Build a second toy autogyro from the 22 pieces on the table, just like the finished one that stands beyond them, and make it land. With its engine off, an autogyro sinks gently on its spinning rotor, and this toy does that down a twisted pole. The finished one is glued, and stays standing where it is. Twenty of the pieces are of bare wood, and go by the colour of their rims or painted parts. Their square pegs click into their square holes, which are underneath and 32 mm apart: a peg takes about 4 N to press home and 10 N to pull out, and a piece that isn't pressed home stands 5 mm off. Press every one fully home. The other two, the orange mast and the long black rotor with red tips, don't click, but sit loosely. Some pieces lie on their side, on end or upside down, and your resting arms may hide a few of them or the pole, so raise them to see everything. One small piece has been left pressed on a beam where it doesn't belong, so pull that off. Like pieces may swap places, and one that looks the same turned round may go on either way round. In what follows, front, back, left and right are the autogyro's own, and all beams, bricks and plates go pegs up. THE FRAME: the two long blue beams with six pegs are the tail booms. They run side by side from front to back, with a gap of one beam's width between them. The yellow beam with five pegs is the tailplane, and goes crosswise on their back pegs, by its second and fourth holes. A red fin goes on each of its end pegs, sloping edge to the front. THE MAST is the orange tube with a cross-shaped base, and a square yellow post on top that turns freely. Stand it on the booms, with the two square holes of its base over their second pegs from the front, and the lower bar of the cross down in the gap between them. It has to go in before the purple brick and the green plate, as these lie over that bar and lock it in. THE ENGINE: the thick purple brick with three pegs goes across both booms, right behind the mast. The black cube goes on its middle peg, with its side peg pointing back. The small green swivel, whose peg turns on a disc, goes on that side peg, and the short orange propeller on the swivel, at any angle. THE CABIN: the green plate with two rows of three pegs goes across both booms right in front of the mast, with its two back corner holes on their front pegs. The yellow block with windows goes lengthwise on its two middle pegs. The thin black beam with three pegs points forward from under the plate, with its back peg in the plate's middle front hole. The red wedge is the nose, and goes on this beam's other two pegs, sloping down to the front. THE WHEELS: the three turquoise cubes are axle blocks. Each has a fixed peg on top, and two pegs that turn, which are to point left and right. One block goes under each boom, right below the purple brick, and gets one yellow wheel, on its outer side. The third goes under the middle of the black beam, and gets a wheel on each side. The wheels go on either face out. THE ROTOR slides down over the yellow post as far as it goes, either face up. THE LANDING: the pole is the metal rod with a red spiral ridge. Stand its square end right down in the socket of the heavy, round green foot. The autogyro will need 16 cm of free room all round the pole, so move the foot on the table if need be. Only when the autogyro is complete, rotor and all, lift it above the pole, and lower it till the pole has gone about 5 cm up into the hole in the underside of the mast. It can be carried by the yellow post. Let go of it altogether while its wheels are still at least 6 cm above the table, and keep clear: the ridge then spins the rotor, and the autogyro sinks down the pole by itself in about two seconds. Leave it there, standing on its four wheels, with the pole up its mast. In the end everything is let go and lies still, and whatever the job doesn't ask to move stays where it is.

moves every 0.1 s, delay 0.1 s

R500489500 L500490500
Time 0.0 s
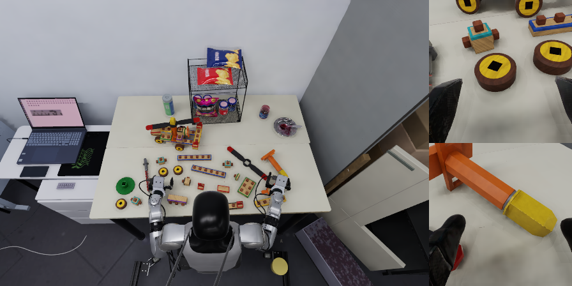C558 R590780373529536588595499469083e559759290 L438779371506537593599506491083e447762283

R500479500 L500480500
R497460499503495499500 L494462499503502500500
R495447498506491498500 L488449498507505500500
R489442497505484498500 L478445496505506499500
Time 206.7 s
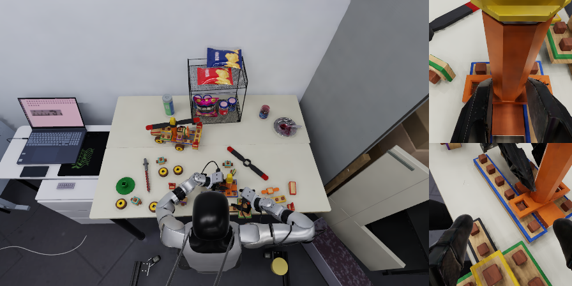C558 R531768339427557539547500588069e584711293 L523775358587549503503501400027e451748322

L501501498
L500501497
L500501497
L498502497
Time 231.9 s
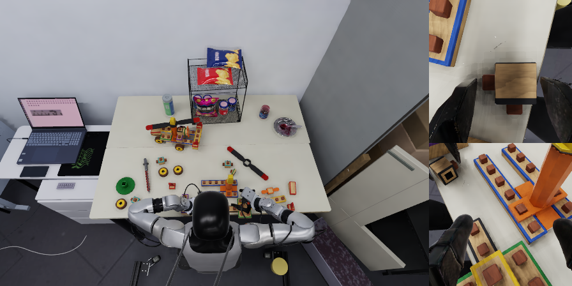C558 R531768339427557539547500588069e584711293 L488784331547587514529500404056e427730311

L495462496503510492500
L499468498505515488500
L504476500508518486500
L505485501509520488500
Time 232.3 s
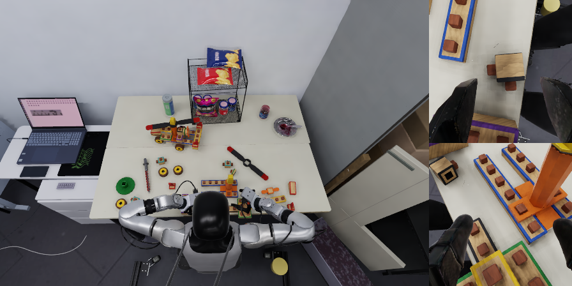C558 R531768339427557539547500588069e584711293 L485774329556582510518500402056e422721305

L503489504512520492500
L502493504512521494500
L500496503512521496500
L499498503511520497500
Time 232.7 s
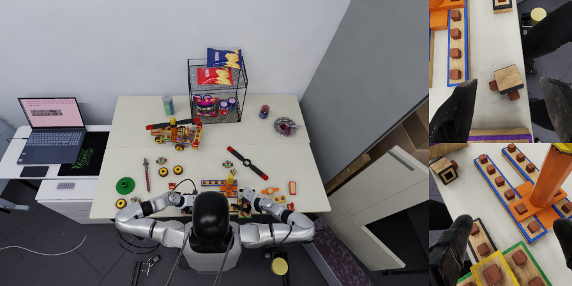C558 R531768339427557539547500588069e584711293 L487770329566575504494511401056e421719301

L499499502511520498500
L500500501511520500500
L499500501511520501500
L499500502511520501500
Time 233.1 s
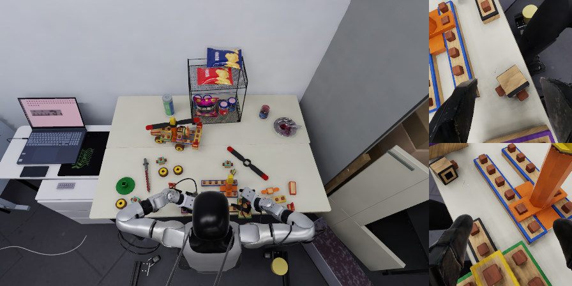C558 R531768339427557539547500588069e584711293 L487769329568573497470524408056e421721302

L499500503511520501500
L499500503512520502500
L498500503512520503500
L498500503511520503500
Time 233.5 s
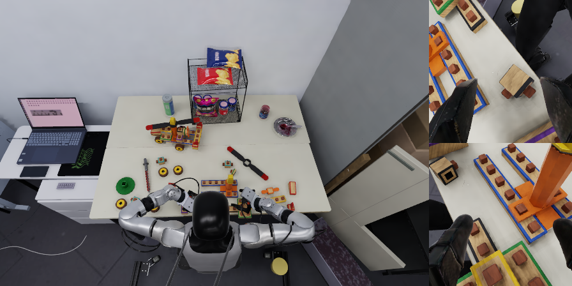C558 R531768339427557539547500588069e584711293 L487770329565575489447535422056e422723304

L498500503511520503500
L498501503511519504500
L499501503511519504500
L499500503511519504500
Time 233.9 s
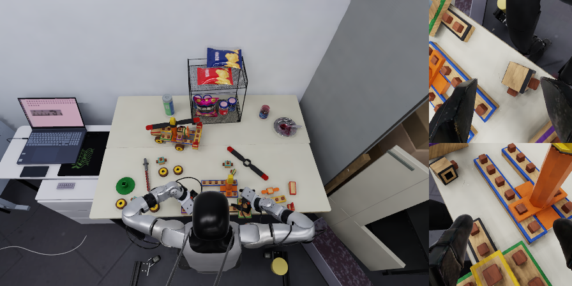C558 R531768339427557539547500588069e584711293 L487770329559579484429541443056e424725308

L498501503510519504500
L498501503510519505500
L499501503510520505500
L499501503510520505500
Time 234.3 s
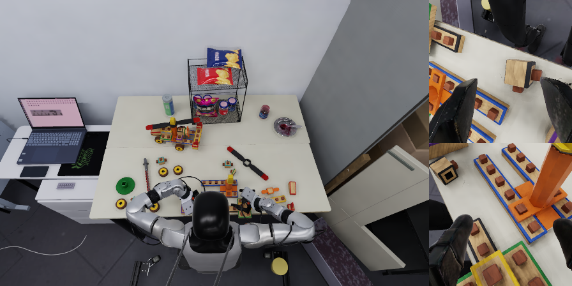C558 R531768339427557539547500588069e584711293 L487771329550584480415543468056e427727312

L498501502510519504500
L498501503510519504500
L499501503510519504500
L500501503510520505500
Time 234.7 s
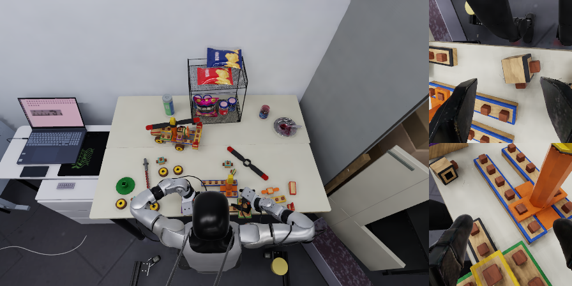C558 R531768339427557539547500588069e584711293 L487771329540589479409540495056e430728317

L499501503510520505500
L499501503510520504500
L499501503509519504500
L499501503509520504500
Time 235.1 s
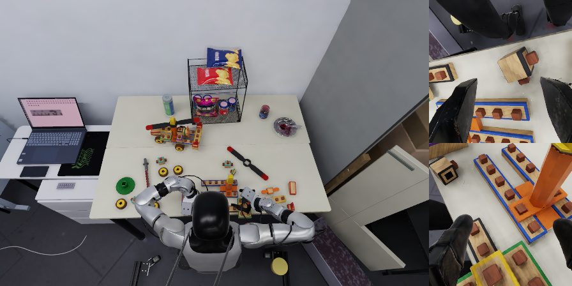C558 R531768339427557539547500588069e584711293 L487772329530593481409534523056e434728321

L500501503509520505500
L499501503509520505500e511489513
L499501504509520504500e511488512
L499502503508520504500
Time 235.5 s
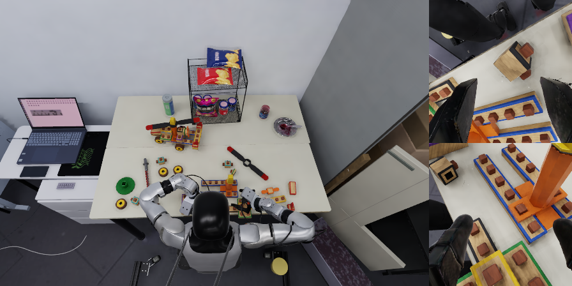C558 R531768339427557539547500588069e584711293 L487772330521597485417525549056e438727325

L500503501507520504500
L500502502507520504500
L500502504508521504500
L500502504508521504500
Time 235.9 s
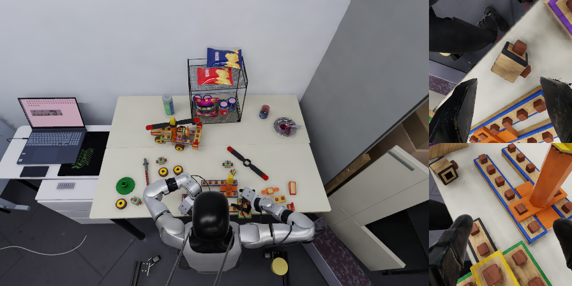C558 R531768339427557539547500588069e584711293 L487774329513599489432517571056e442726329

L500501504508521505500e513491509
L499501504507520505500e513490509
L499502503507521505500
L500504501506521504500
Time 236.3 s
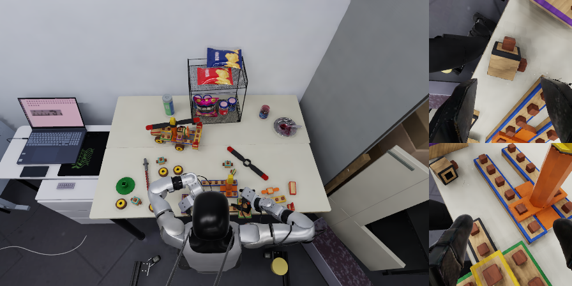C558 R531768339427557539547500588069e584711293 L488775330506600496452506587056e447724332

L500503502506522504500
L500501503504514503500
L499499503503506501500
L500498503
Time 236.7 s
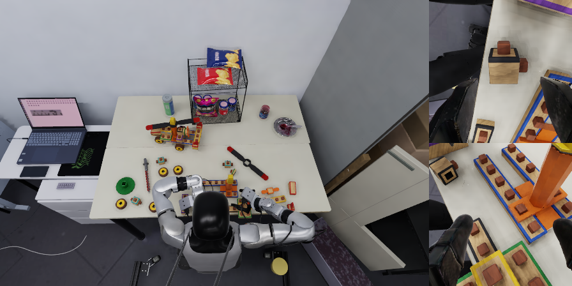C558 R531768339427557539547500588069e584711293 L488776330502600500472500596056e451725333

L501498503e501494501
L501498502
L501498502
hold
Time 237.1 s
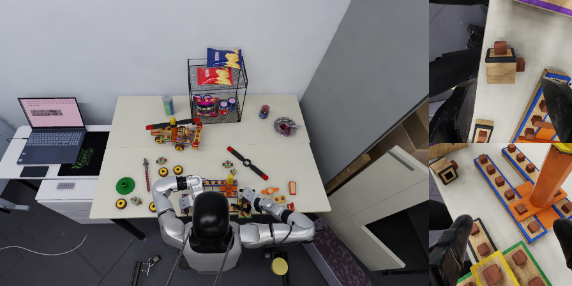C558 R531768339427557539547500588069e584711293 L487776331502600501473499596056e451724333

hold
hold
hold
hold
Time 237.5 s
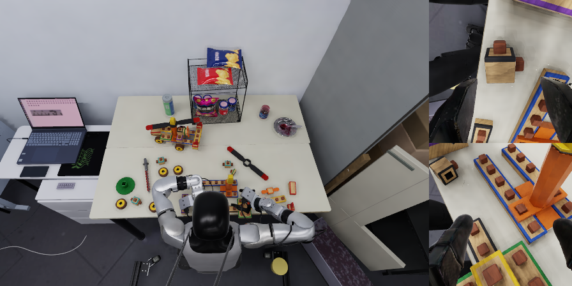C558 R531768339427557539547500588069e584711293 L487776331502600502473499596056e451724333

hold
L500506500
L501512500499499501500
L501519501
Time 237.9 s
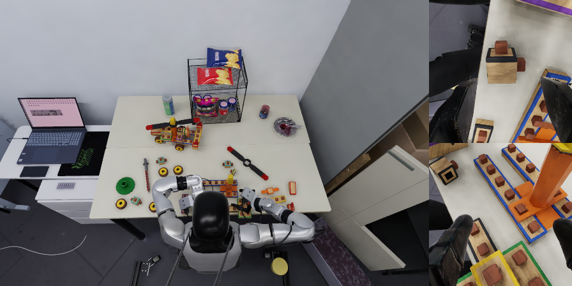C558 R531768339427557539547500588069e584711293 L488777330502600501472500596056e451725333

L501522502
L500520502
L500517503e500507498
L500512503e500499500
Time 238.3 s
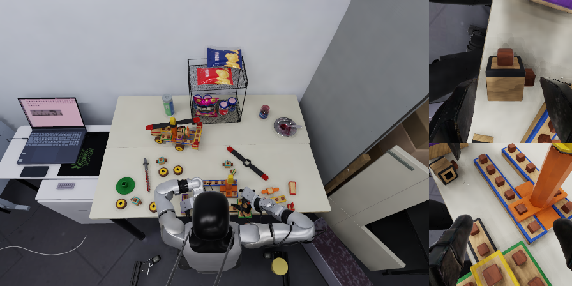C558 R531768339427557539547500588069e584711293 L488783330501600499471501596056e452731332

L499510503
L500506501
L500504500
L500502499e499495501
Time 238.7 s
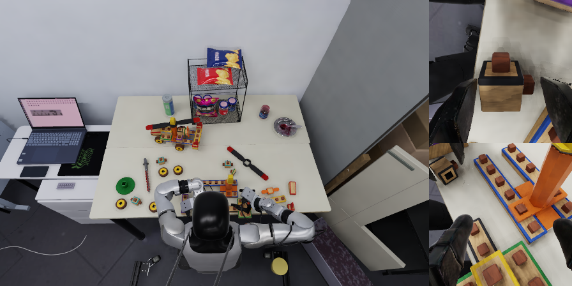C558 R531768339427557539547500588069e584711293 L488786331501600501471500596056e452731332

L500502499e499494501
L500501499501501500460
L499502499500500500460
L500501500500500500460
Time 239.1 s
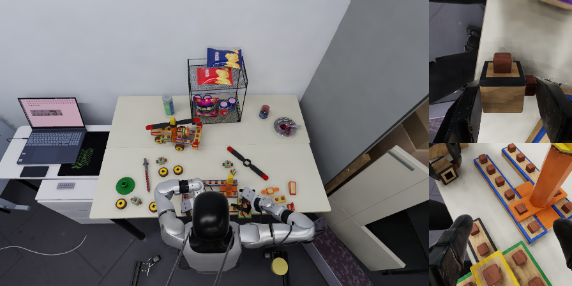C558 R531768339427557539547500588070e584711293 L488787331501600501471500596042e452729332

L500501500500500500460
L499501500500500500460
L500501500500500500460
L499490500
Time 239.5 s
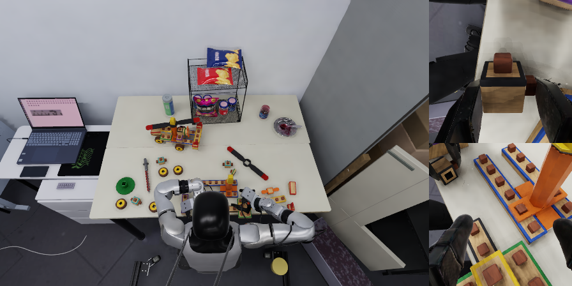C558 R531768339427557539547500588070e584711293 L488787331501600501471500596042e452729333

L499480500
L498470498496494494490
L497467496492489489490
L497469498491485486490e471478489
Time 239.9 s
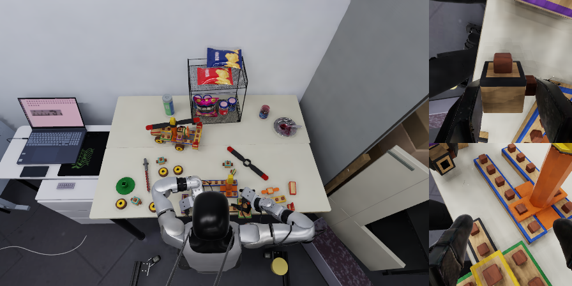C558 R531768339427557539547500588070e584711293 L486780331504600500466502594042e449724332

L500471498491486485490e474480487
L500476500493484485490
L501480501494483485490
L501483500494483486490
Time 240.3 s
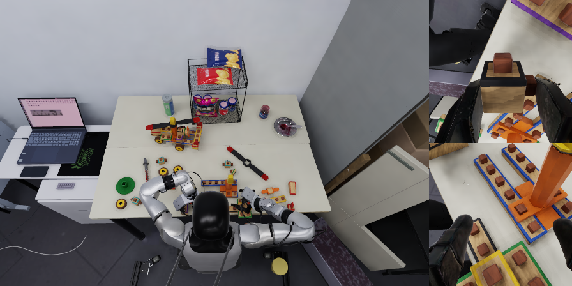C558 R531768339427557539547500588070e584711293 L484771331520598493450517585042e439718327

L502484500493483486490
L502486500493482486490
L502487501493482486490
L502487501493482486490
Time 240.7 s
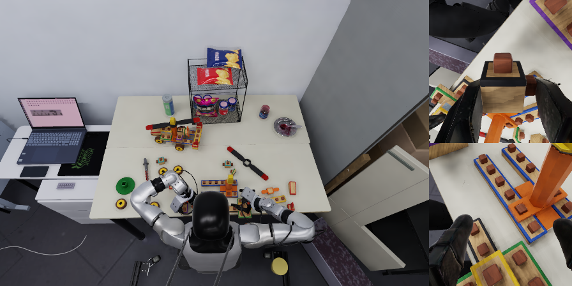C558 R531768339427557539547500588070e584711293 L483768331536593492435531570042e431718320

L502488502493482486490
L502489502492482486490
L502489502491483487490
L502489502490483487490
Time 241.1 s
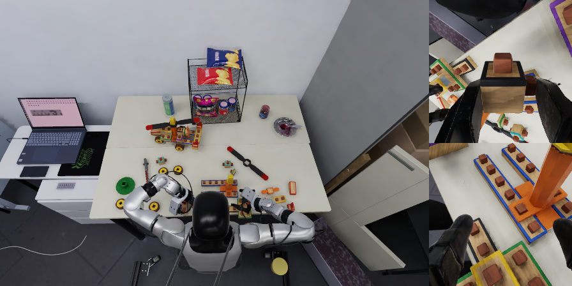C558 R531768339427557539547500588070e584711293 L482765331550586493427547551042e426717313

L502490503490482486490
L502491503489482486490
L502491504489482486490
L501491504489483486490
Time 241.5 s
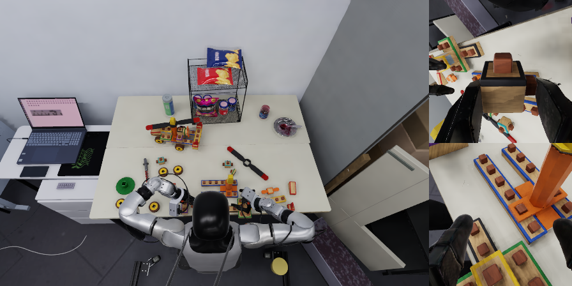C558 R531768339427557539547500588070e584711293 L482763331563577494427562529042e423717308

L500492504488483486490
L500492504488484485490
L501492505488484485490
L500494504488484485490
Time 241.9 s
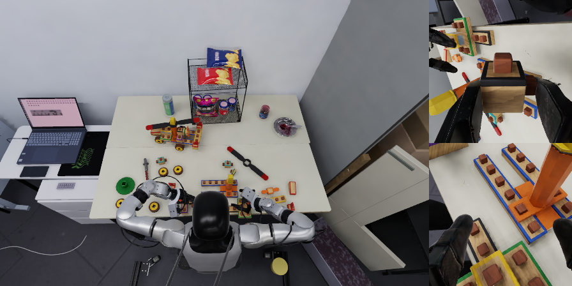C558 R531768339427557539547500588070e584711293 L481762331575566497434575505042e422717304

L500493504488484485490
L499494504487484485490
L499493505487485484490
L498494505488485484490
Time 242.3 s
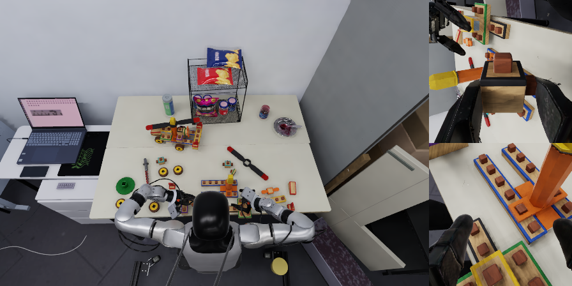C558 R531768339427557539547500588070e584711293 L481761332585552502449584483042e421717301

L497494504488485485490
L498495504488484485490
L498495505488484484490
L497495505489484484490
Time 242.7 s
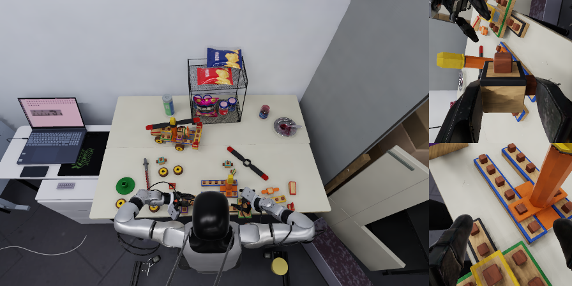C558 R531768339427557539547500588070e584711293 L481760332592538511469587463042e420718299

L496495506489484484490
L497495505489484484490
L497496506489484484490
L496496505490484484490
